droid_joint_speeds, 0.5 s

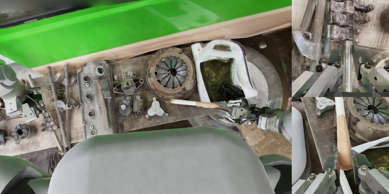R joints -116 45 48 110 -8 20 -44, 211 -259 120, 33 62 -71, 94 -15 30, 20. L joints 135 41 -36 -98 29 -25 11, 238 399 68, -21 -10 -97, -29 96 -3, 16. Camera 105 7 1120, 15 -1 -99, -6 -100 0

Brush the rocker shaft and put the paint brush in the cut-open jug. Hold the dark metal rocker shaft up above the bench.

[0.00, 0.00, 0.00, 0.00, 0.00, 0.00, 0.00, 1.00, -0.03, -0.01, 0.01, -0.01, -0.01, -0.02, 0.00, 1.00]
